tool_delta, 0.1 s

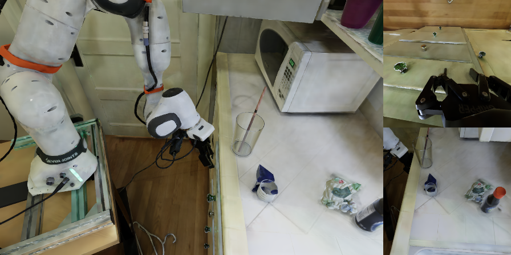R 82 706 523, 42 90 -13, 6 11 99, 67. Camera 555, 0 70 71, 100 0 0

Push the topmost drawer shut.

R471500514500495502501
